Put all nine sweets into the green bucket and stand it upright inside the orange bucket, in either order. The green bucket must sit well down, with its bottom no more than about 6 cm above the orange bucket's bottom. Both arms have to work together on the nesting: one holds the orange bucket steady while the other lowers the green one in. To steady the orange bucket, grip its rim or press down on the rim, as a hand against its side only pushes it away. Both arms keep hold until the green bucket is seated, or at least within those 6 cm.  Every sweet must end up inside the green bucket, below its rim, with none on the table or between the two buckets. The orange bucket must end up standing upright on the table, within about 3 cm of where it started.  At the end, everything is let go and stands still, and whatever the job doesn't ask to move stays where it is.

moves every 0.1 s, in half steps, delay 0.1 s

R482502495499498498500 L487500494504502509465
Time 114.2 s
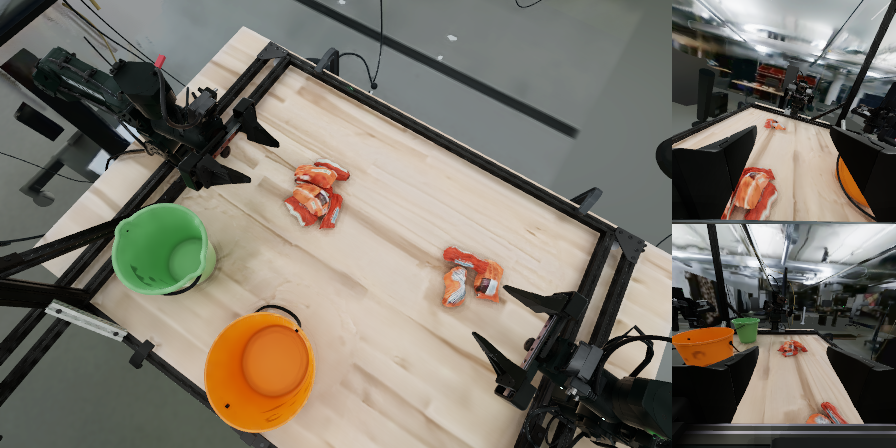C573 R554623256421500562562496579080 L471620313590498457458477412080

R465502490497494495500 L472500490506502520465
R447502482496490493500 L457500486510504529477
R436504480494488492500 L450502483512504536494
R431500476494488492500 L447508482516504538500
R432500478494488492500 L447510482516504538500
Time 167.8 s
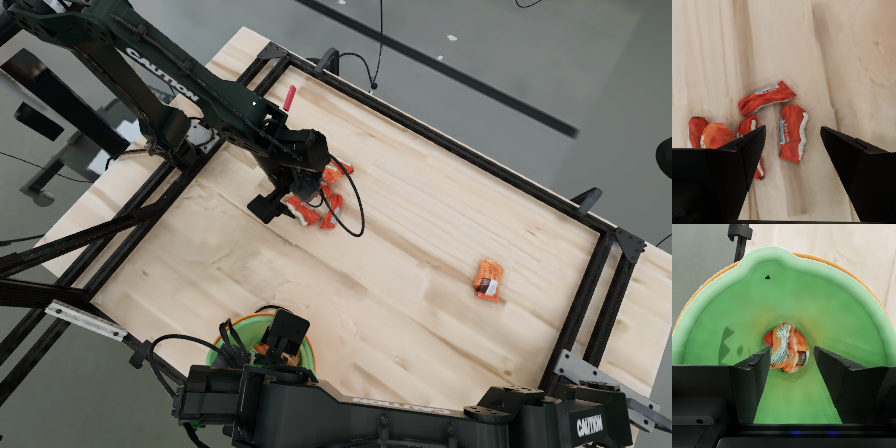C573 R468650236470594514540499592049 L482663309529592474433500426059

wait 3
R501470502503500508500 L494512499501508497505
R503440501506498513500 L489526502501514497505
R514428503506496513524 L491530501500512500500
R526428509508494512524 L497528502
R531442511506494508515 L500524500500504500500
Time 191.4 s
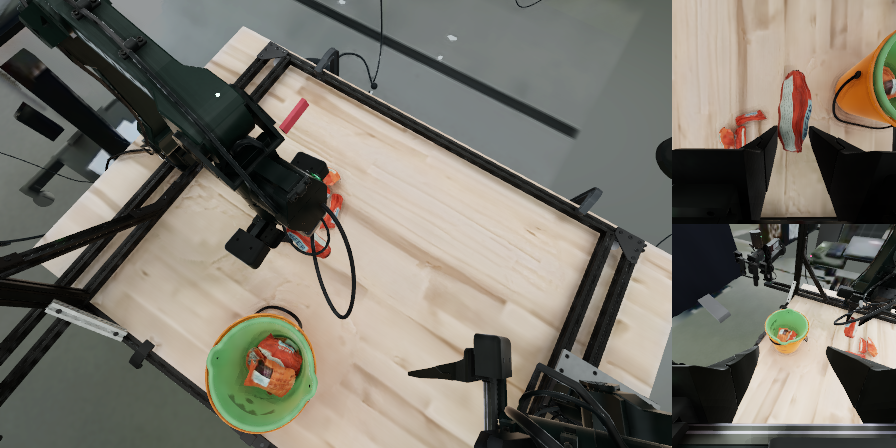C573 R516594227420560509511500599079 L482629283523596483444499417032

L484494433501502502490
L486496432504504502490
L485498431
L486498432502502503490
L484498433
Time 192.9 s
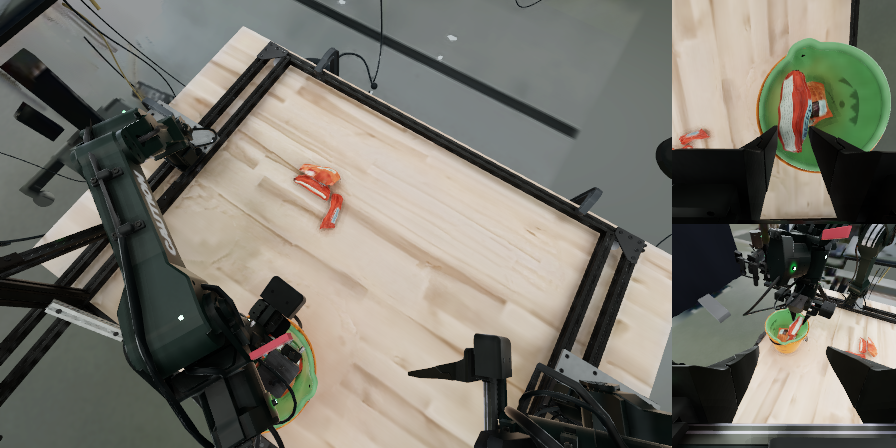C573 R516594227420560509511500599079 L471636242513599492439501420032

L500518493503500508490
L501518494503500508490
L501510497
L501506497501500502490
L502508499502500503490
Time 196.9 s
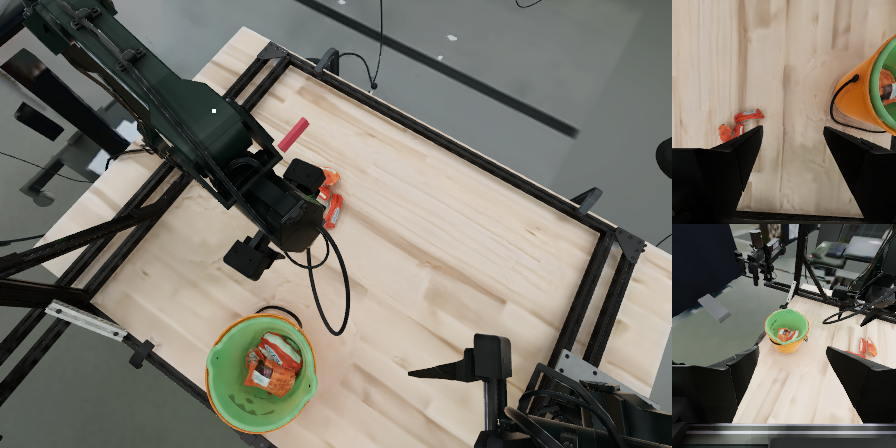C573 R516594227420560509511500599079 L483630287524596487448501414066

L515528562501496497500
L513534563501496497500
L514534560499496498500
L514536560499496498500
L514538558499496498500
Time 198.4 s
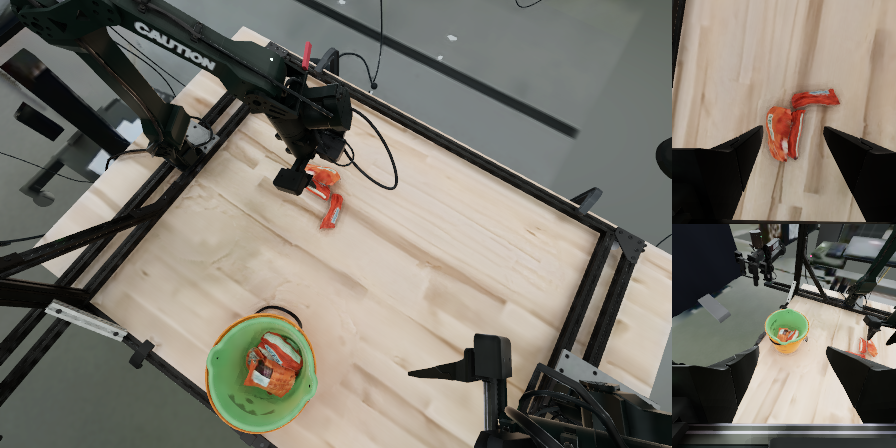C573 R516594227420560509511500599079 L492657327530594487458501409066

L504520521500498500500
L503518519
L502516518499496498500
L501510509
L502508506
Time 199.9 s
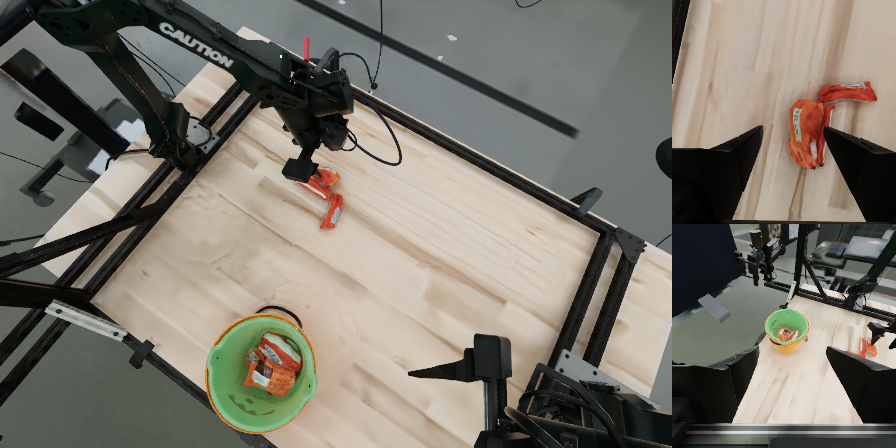C573 R516594227420560509511500599079 L493663334532594487461501408066

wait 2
L498510497
L493516490500504500500
L496524493
L499526498500504500500
L502520503500504500500
L503512508500506500500
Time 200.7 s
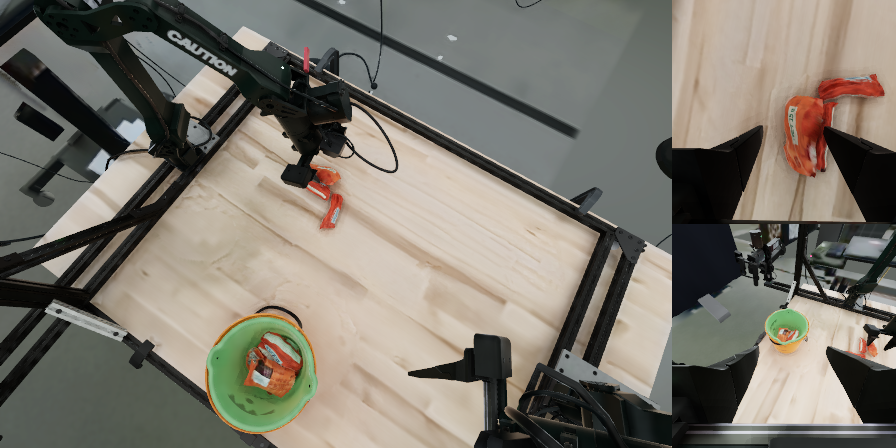C573 R516594227420560509511500599079 L493668333531594486458501409066

L506508513
L510508515
L511508517
L510510515
L506508508
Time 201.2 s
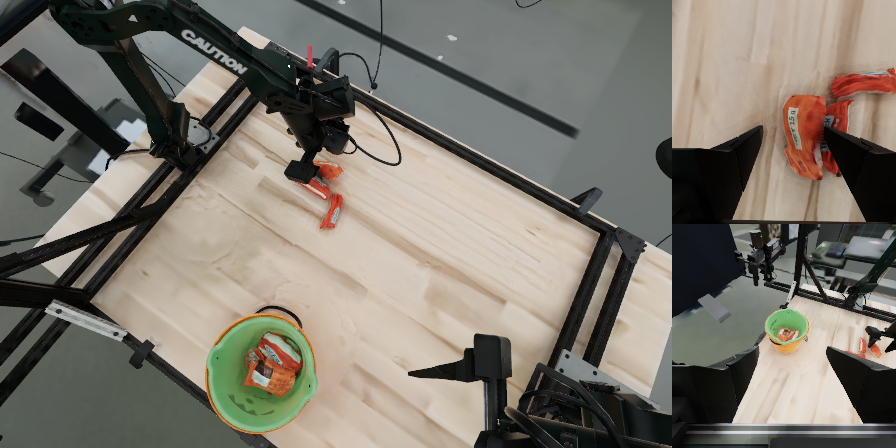C573 R516594227420560509511500599079 L494671337531594485457500410066

L506508506
L503510505
L503508505
L501506504
L501508504
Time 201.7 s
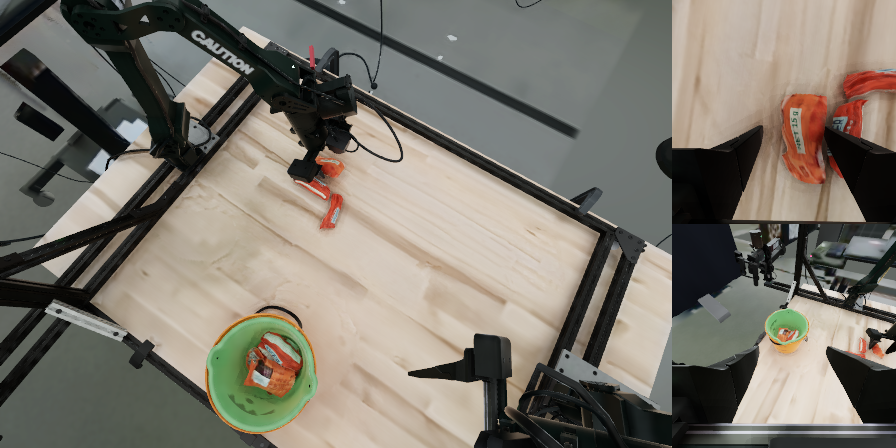C573 R516594227420560509511500599079 L495672338531594485456500410066

L502510503
L502508503
L498506501500500500460
L498502501502500499460
L499502498501502502460
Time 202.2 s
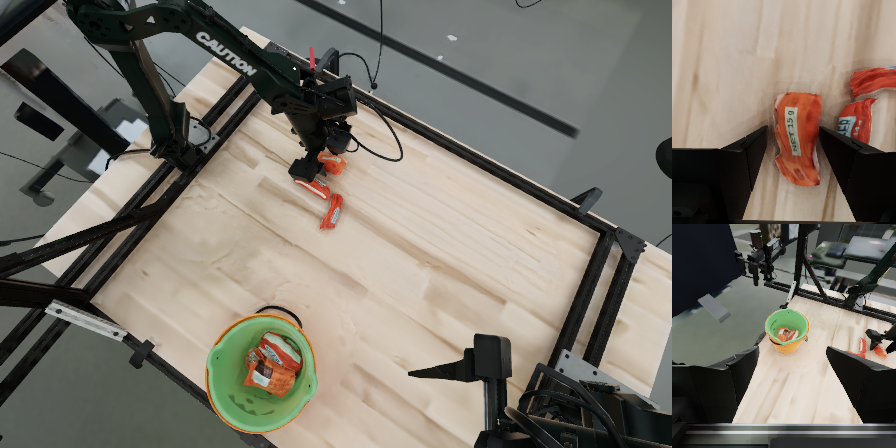C573 R516594227420560509511500599079 L496674339531594486456501410042

L499502498501500502460
L500502500500500500460
L500500500500500500460
hold
hold
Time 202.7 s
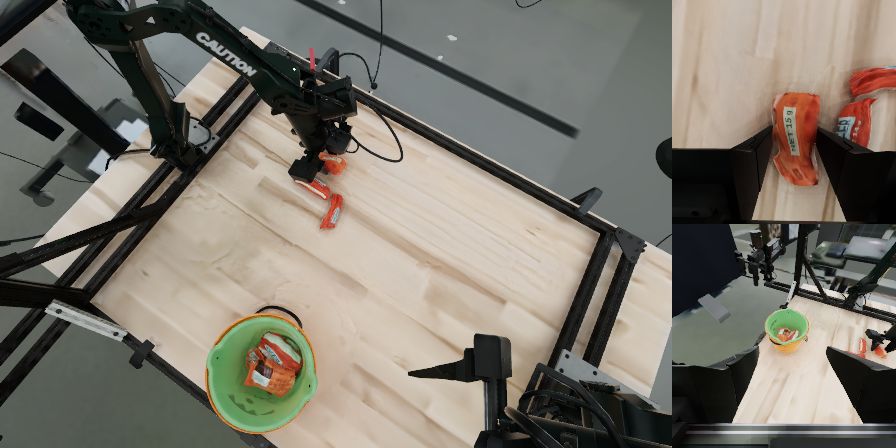C573 R516594227420560509511500599079 L496674338531594486456501410042

hold
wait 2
L498470497
L496440493500502500490
L492416467
L485408445499504498490
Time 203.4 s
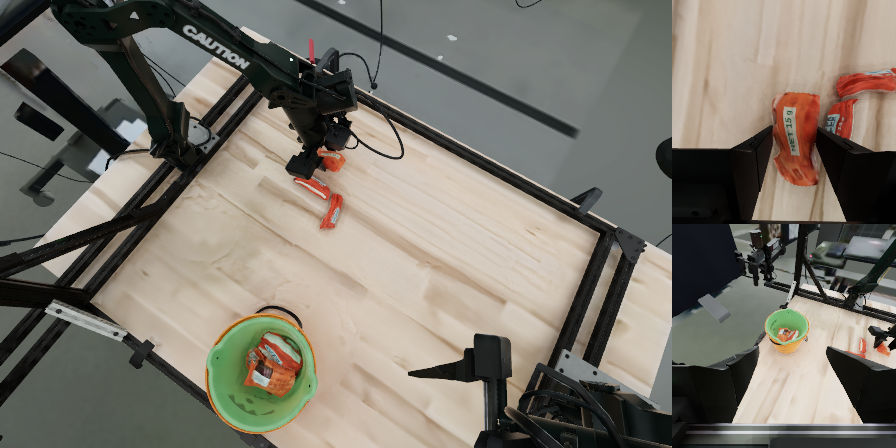C573 R516594227420560509511500599079 L495665336530594486455501411042

L481412424
L477424415498504501490
L475428408
L476426410499504498490
L478438421
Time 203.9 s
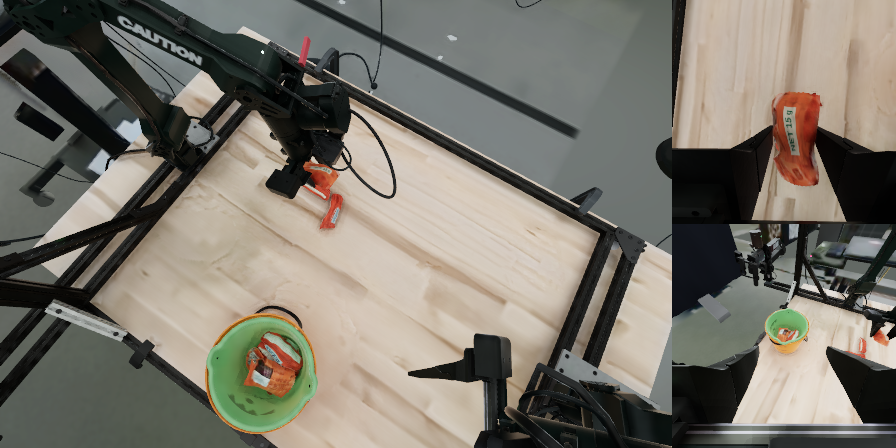C573 R516594227420560509511500599079 L489645315530594484452500412042

L481450431500502500490
L482458437498502501490
L482462437
L482470437499504498490
L482472437
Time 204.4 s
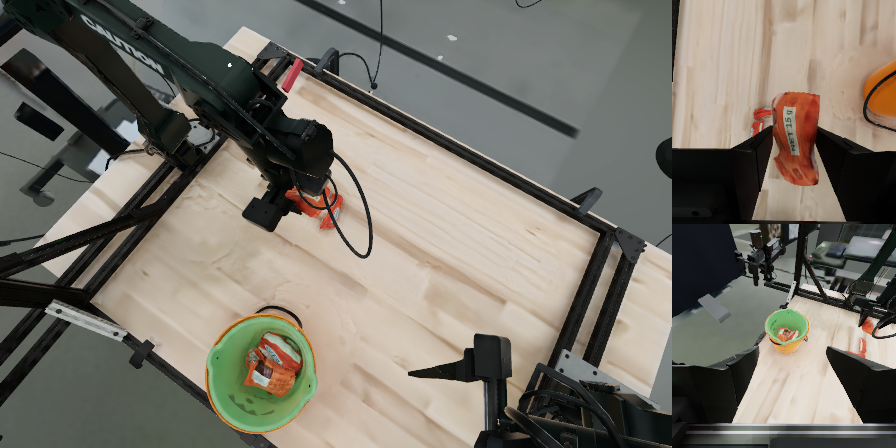C573 R516594227420560509511500599079 L485635298530594483450501413042

L483478435498504501490
L483480435
L482484433500504500490
L482486433
L482492433500504500490
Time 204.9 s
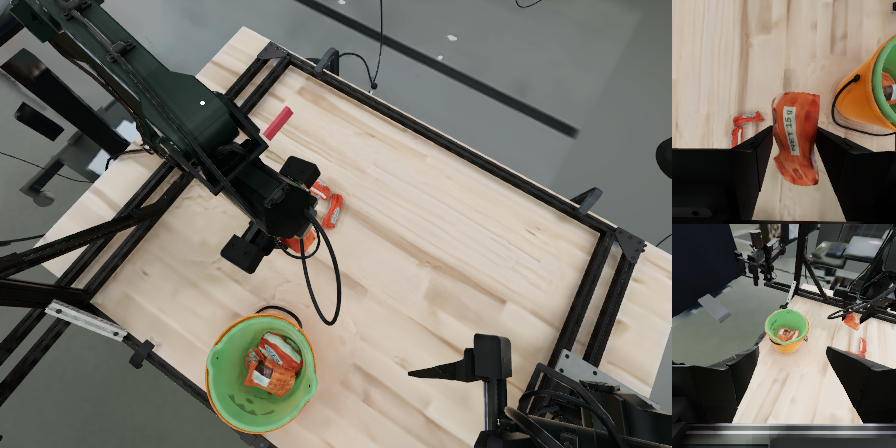C573 R516594227420560509511500599079 L480630281529594483447501415042

L482494433
L481496431497504499490
L481498431
L481500431
L482498430500504500490
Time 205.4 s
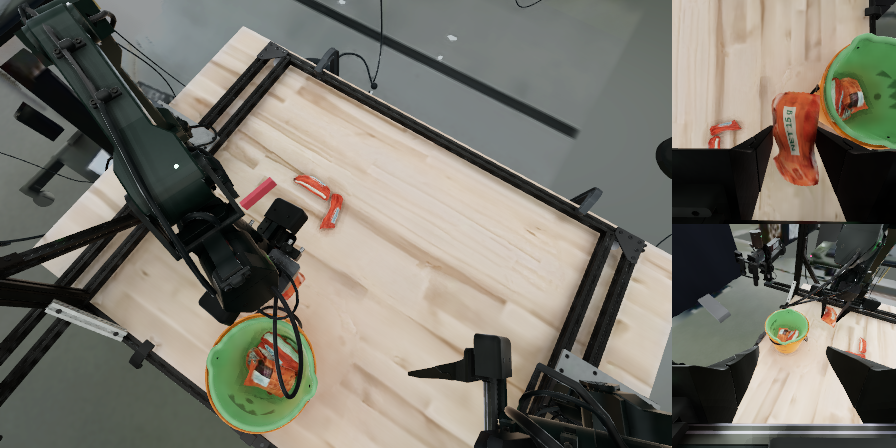C573 R516594227420560509511500599079 L475630264529594481445500417042

L482498433
L482496433498504501490
L483498432
L483498432497504499490
L481498431
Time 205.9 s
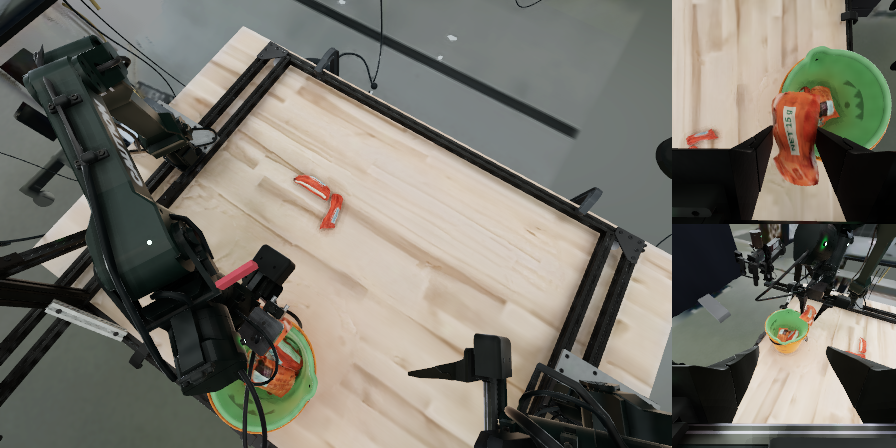C573 R516594227420560509511500599079 L471631247528594480442500418042

L479500432500504500490
L483508435
L485516438502502503490
L489510462
L492518474502502503490
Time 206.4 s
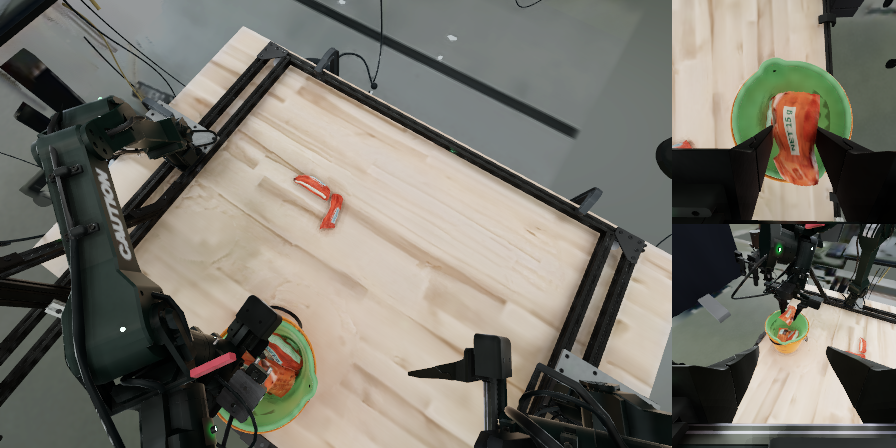C573 R516594227420560509511500599079 L466633232527594481441501420042

L493524476503502505490
L494526480503500505490
L496522486504500507490
L499520491504500507490
L497520492503500508490
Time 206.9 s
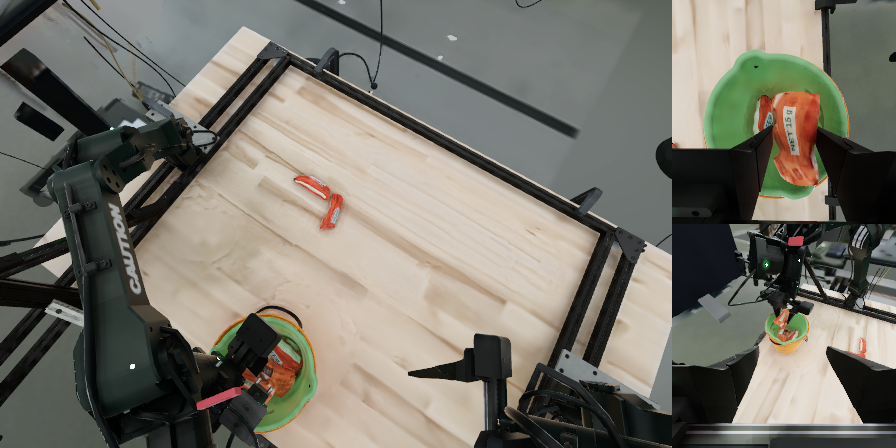C573 R516594227420560509511500599079 L465640229523596484440501420042

L498510497
L499506498501500502490
L499508498502502503490
L501510497
L499508498502500503490
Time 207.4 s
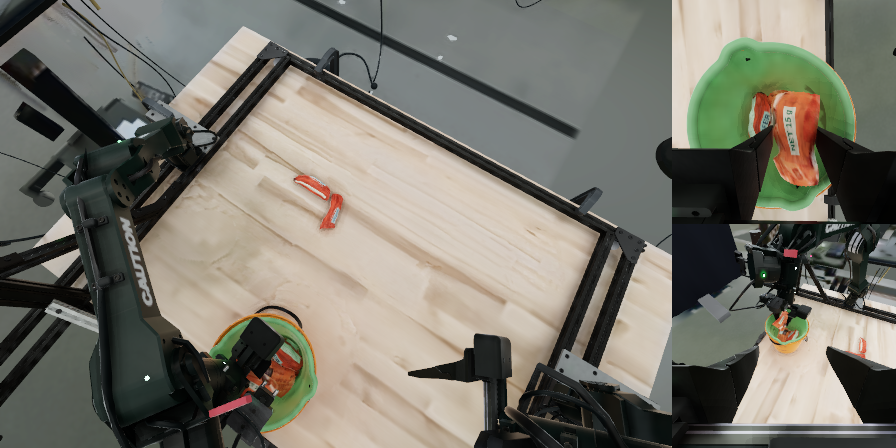C573 R516594227420560509511500599079 L465643228519597486440500420042

L499508498
L500508500502500503490
L500508500502500503490
L499506498502500503514
L497500499499500503512
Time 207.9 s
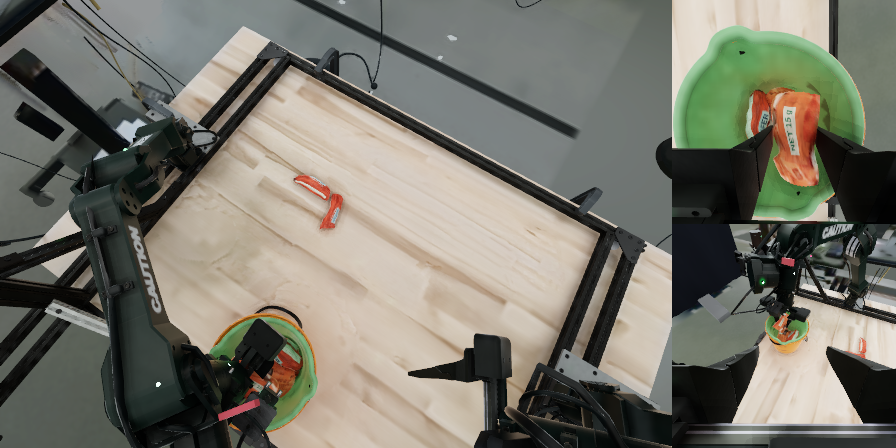C573 R516594227420560509511500599079 L465645228517598489440501420042

L500496500498500501510
hold
hold
hold
hold
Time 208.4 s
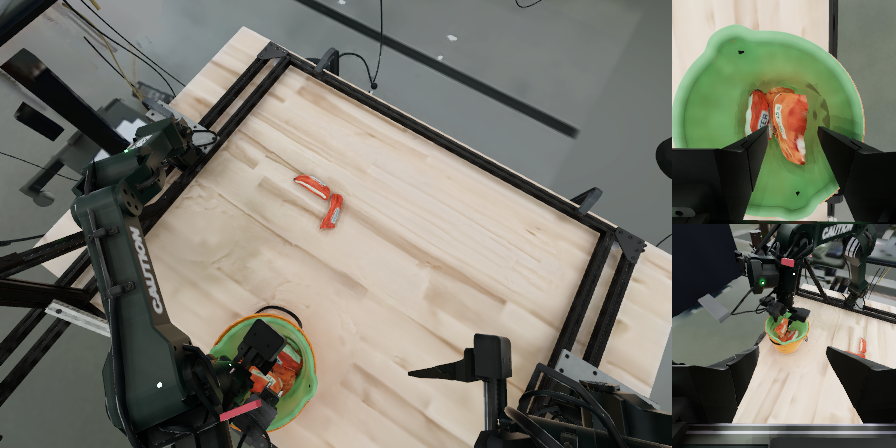C573 R516594227420560509511500599079 L465645228516598488440500420052

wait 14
L502472506496500493500
L503442512490500485500
L512432536488500482500
L516440557489498483500
L517466565493498490500
L517484565497500495500
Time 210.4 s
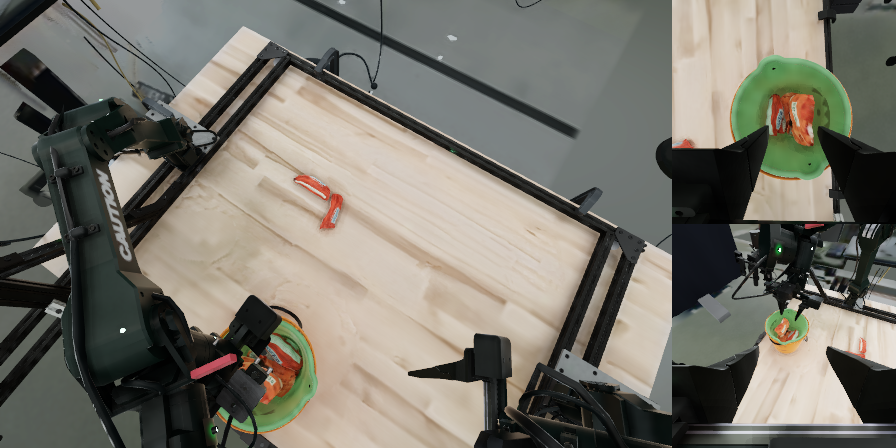C573 R516594227420560509511500599079 L468631237528594480441500419052

L517500568
L517504568
L518506567499498498500
L517508568
L518510567
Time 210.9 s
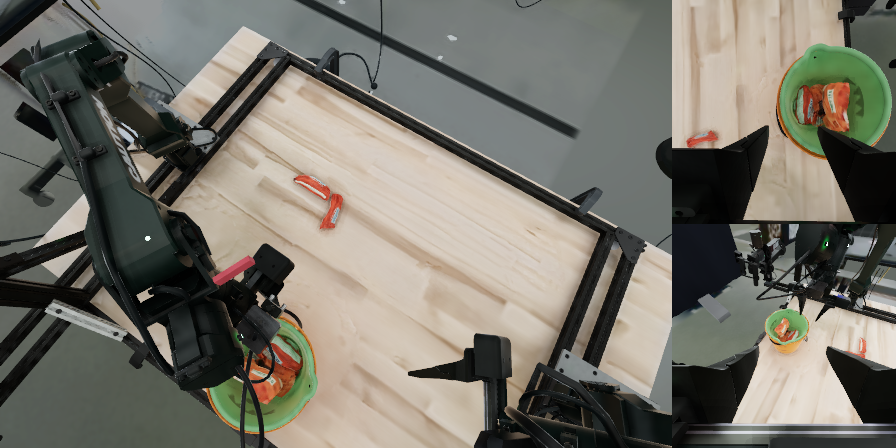C573 R516594227420560509511500599079 L472631254529593479441500419052

L517514568
L517516565501498497500
L517518565
L517522565
L517524565
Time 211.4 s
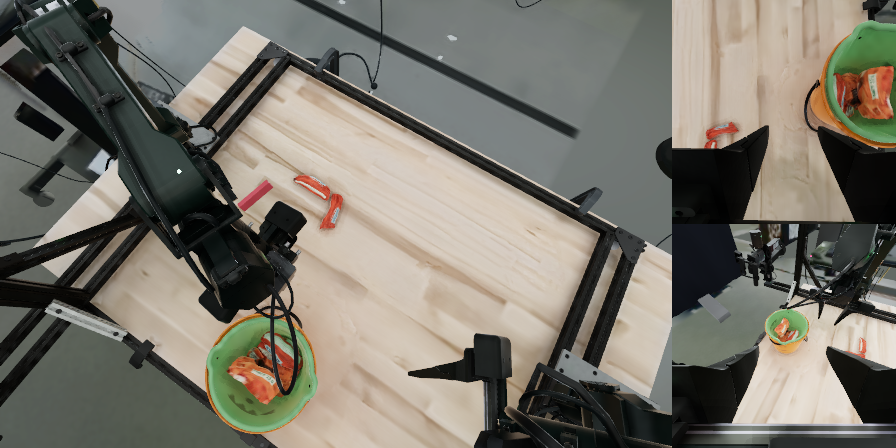C573 R516594227420560509511500599079 L476635272530593480442501419052

L516526564
L515528562
L515532562
L517532561501498497500
L516534559
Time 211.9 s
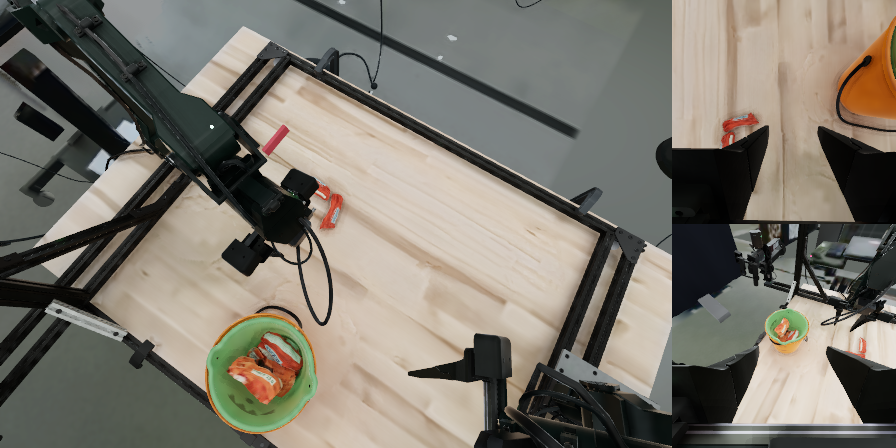C573 R516594227420560509511500599079 L480642287530593479442501418052

L514536558
L516534559
L516536559
L517536561
L516536559499498498500
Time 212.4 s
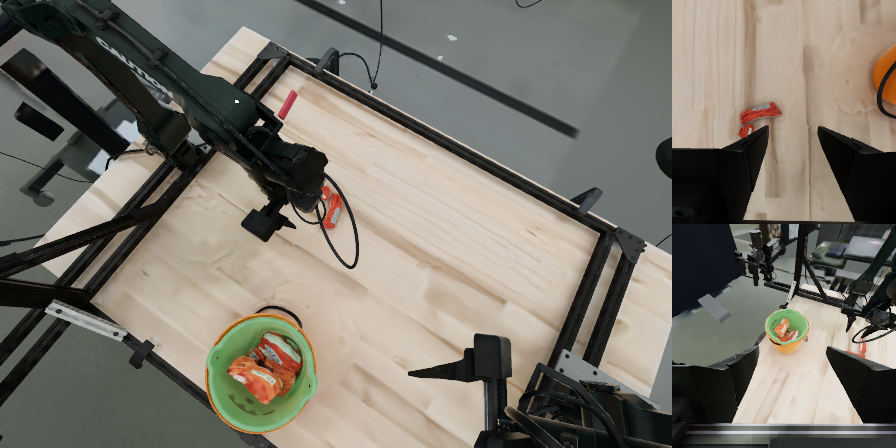C573 R516594227420560509511500599079 L484651303531593479443501418052

L513536559
L513534559
L510520537
L508518531
L509520532
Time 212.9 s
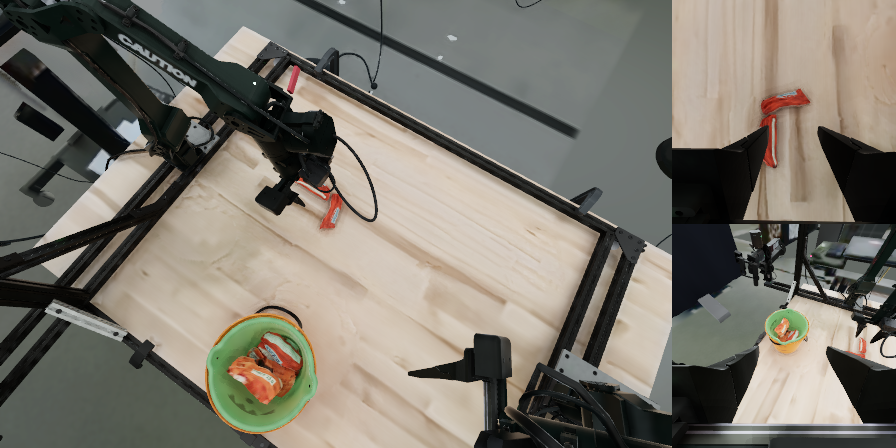C573 R516594227420560509511500599079 L487657314532592479443500417052

L507520532
L507516524
L506514523502498499500
L505512518
L502506511
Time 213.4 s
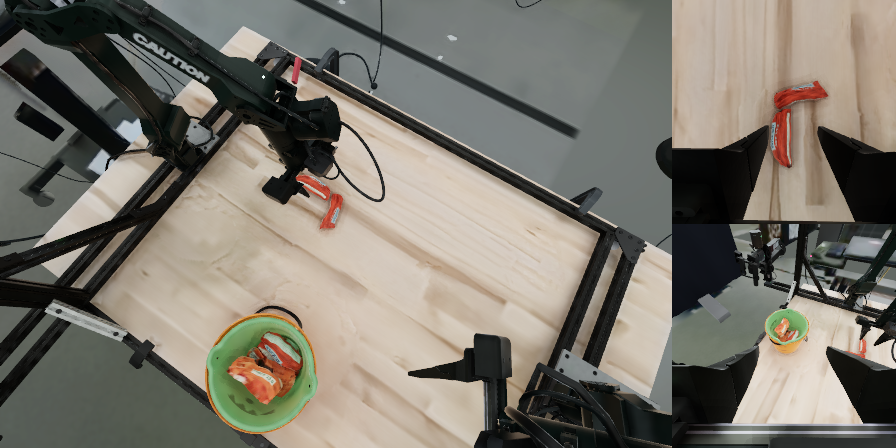C573 R516594227420560509511500599079 L488661320532592479444501417052

L502504511
L502506511
L502506511
L503506508
L502506506
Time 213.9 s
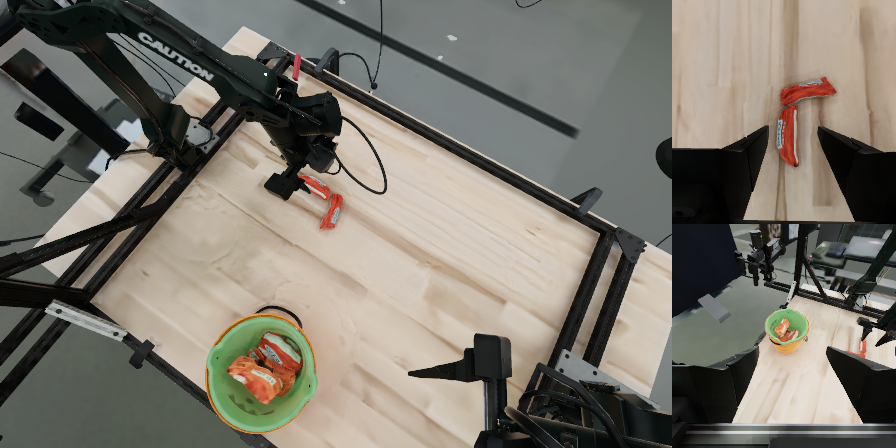C573 R516594227420560509511500599079 L489662323532592479444501417052

L501506509
L501506509
L502504506
hold
hold
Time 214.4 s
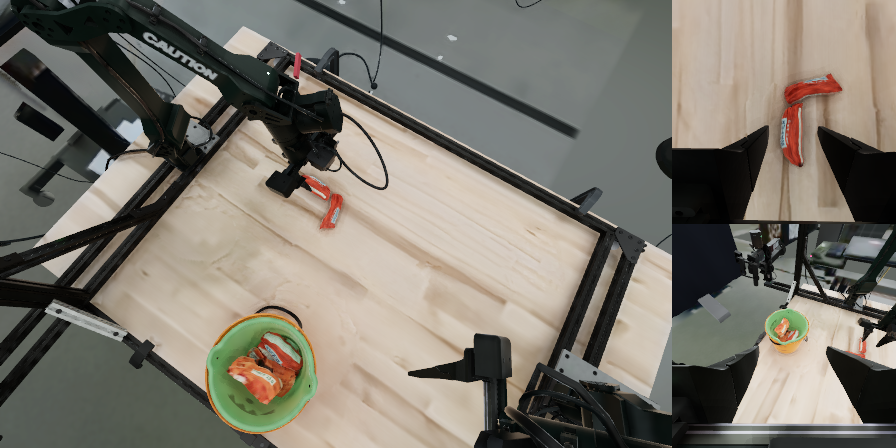C573 R516594227420560509511500599079 L489663324532592479444501417052

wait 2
L494512502499504498506
L488526503499508498506
L489534505
L495528503
L498524501
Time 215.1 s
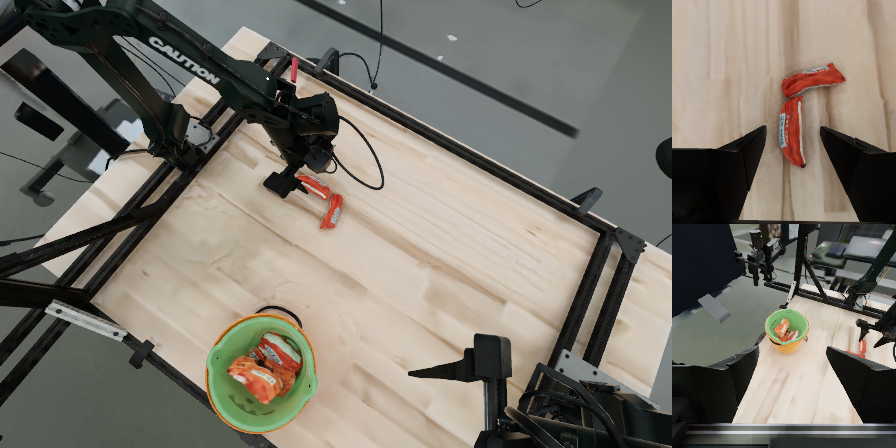C573 R516594227420560509511500599079 L487668325532592478441501419058

L498514501
L500512500
L500512500
L498514501
L499510503
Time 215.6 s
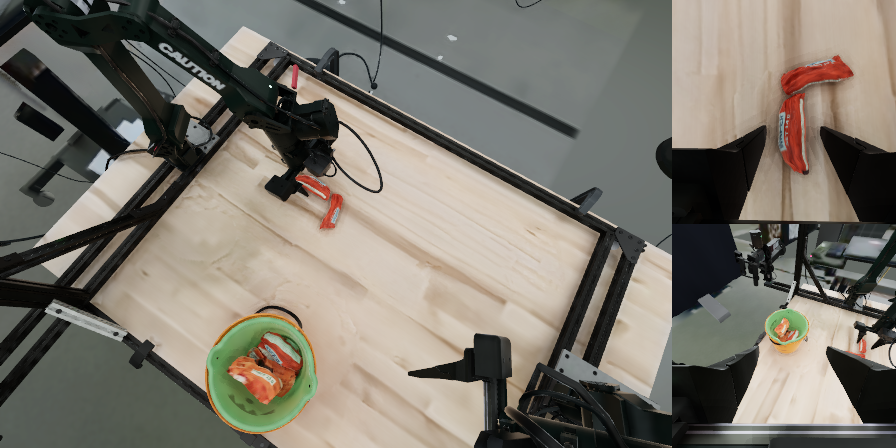C573 R516594227420560509511500599079 L487671325532592478441501419058

L500510500
L499510498
L500510500
L498508501501502502460
L498502501500500500460
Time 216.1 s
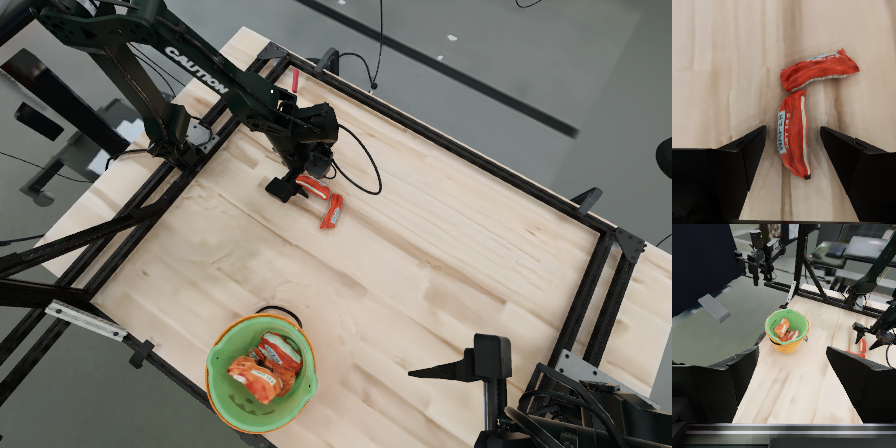C573 R516594227420560509511500599079 L487674325532592478441501419046

L500500500500500500460
L500500500500500500468
L502500499500500500469
L498502501500500500469
L498500501
hold
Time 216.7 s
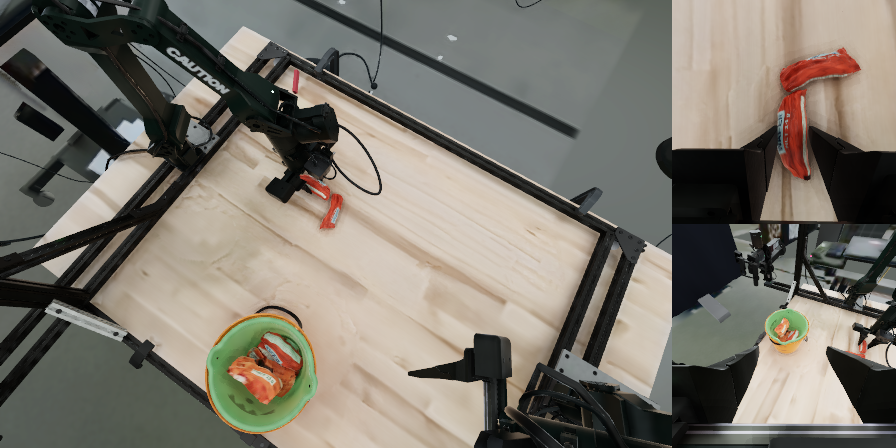C573 R516594227420560509511500599079 L487674325532592478441501420032

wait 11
L501470497
L498438494501500502490
L497414466
L492408441501500502490
L488412421502500503490
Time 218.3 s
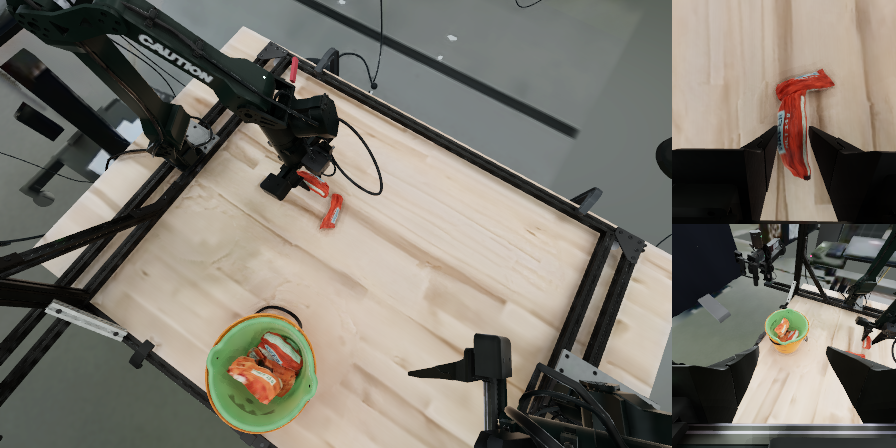C573 R516594227420560509511500599079 L486659319531593478440501420032

L486422411
L483428406499500503490
L484428407499500503490
L486440418
L489450430502500503490
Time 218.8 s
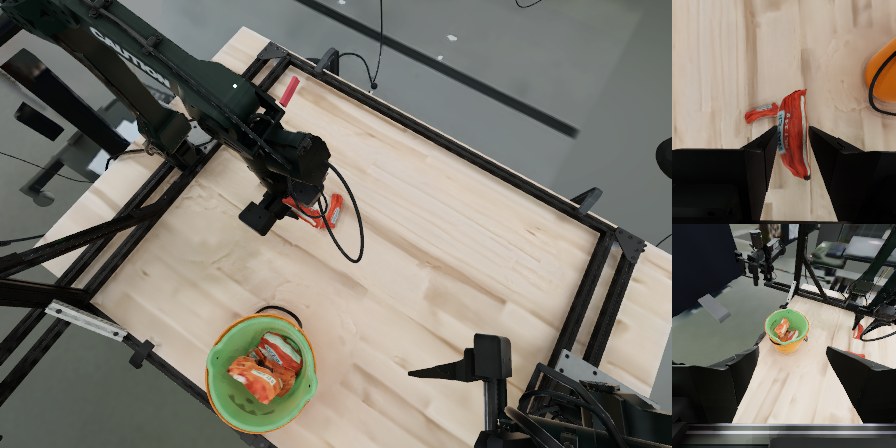C573 R516594227420560509511500599079 L483641296529594479440500420032

L489462437
L489466437502500503490
L490470435
L489472433502500503490
L489478433
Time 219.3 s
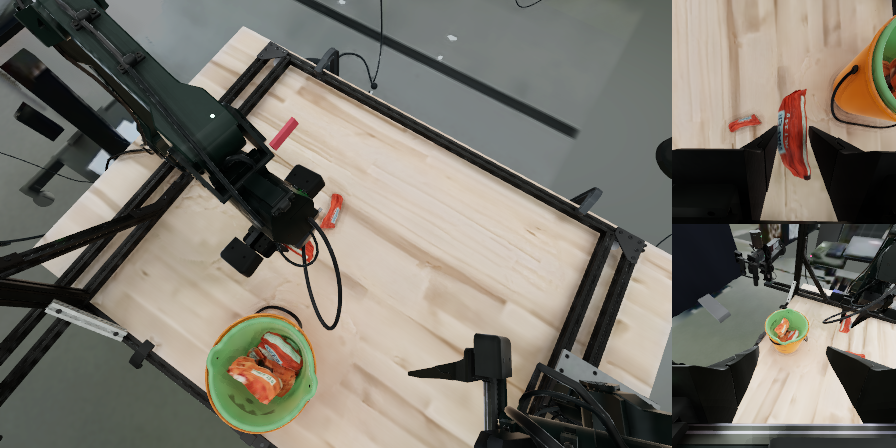C573 R516594227420560509511500599079 L480633280526595481440501420032

L488482431501500504490
L489486430
L489488430502500503490
L489492430
L489496430502500503490
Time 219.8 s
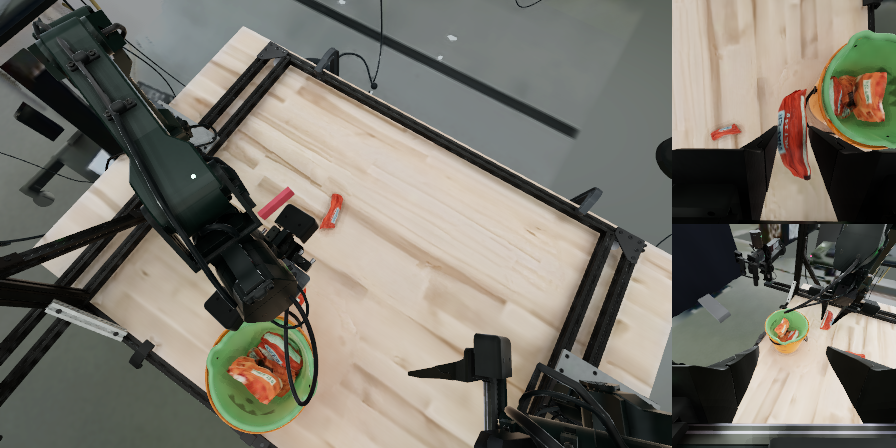C573 R516594227420560509511500599079 L478630263524596483440501420032

L489500430
L488500428501500504490
L489508430
L490514435502500503490
L493514461
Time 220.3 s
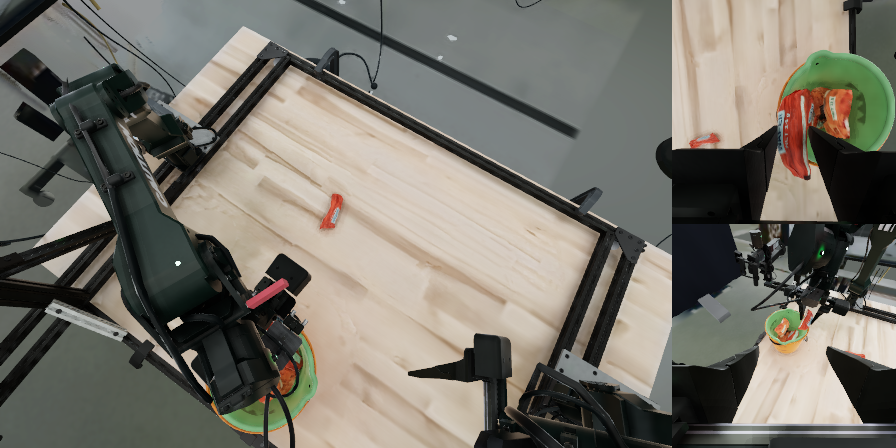C573 R516594227420560509511500599079 L475632245521597485440500420032

L496520472504500507490
L498528475506500508490
L496526476504500507490
L494524484504500507490
L498522489504500507490
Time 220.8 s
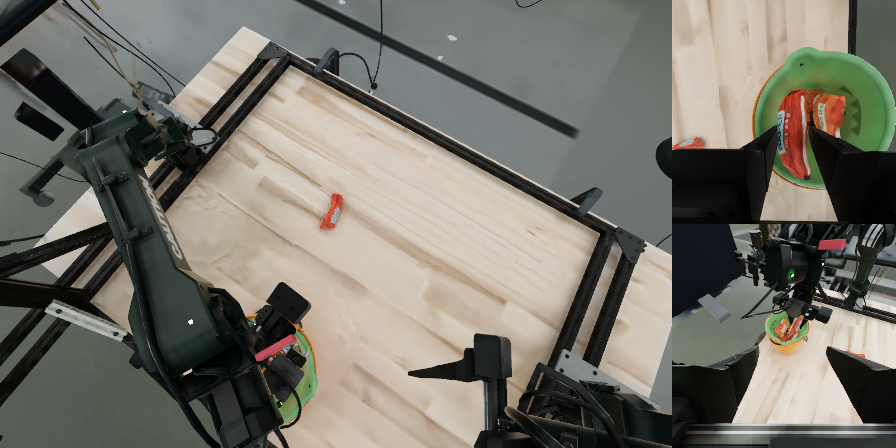C573 R516594227420560509511500599079 L474638240516598489440501420032

L497520492504500507490
L498512497
L499510498502500503490
L499510496
L501512497502500503490
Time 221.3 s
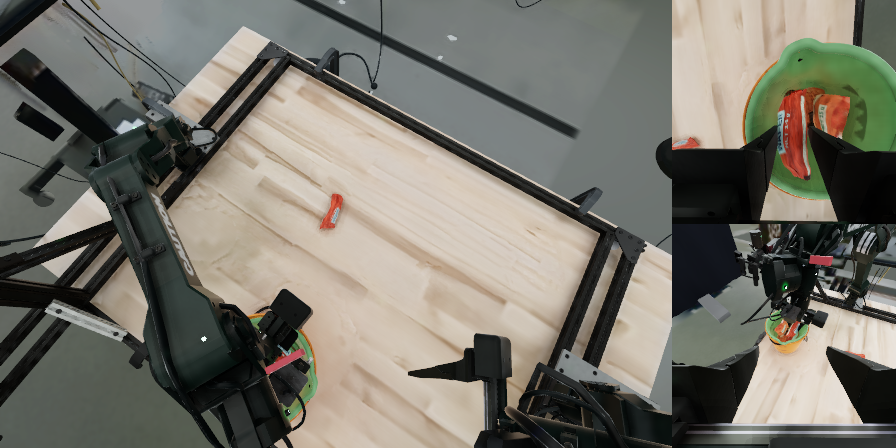C573 R516594227420560509511500599079 L474642239513599492440501420032

L499510498502500503490
L500510500502500503490
L499512498503500505490
L499510498
L499504498499500503514
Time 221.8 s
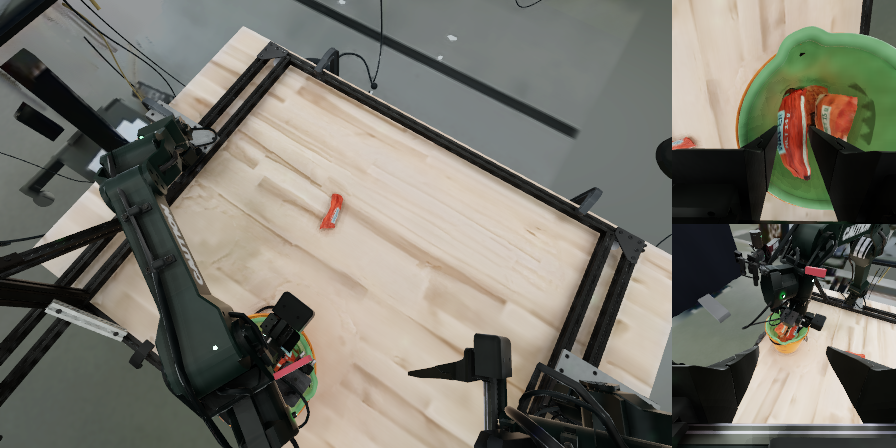C573 R516594227420560509511500599079 L474644239510599495440501420032

L500502500500500500514
L500500500500500500512
hold
hold
hold
